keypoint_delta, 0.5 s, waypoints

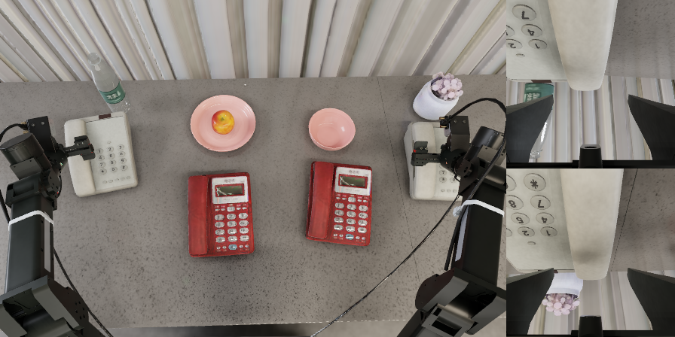R 466 784 391, 2 74 67, -100 -1 3, 84. L -470 775 397, -18 62 77, -97 0 -23, 84. Camera 892, 1 92 39, 100 -1 0

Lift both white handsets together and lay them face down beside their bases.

R499552499499501499499500498 L500543499502502500503501499
